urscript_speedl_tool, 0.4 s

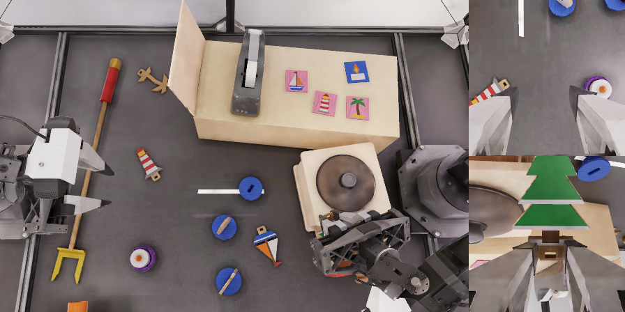R 171 610 83, -29 80 53, -93 -11 -34, 17. L -193 544 120, 56 83 1, 0 1 -100, 40. Camera 795, 1 95 30, 100 -1 0

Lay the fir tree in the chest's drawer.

speedl(in_tool([0.070, -0.055, -0.044, -0.32, -0.20, -1.07]), a=5) # right
rq_move(255) # right
speedl(in_tool([0.000, 0.000, 0.000, 0.00, 0.00, 0.00]), a=5) # left
rq_move(82) # left
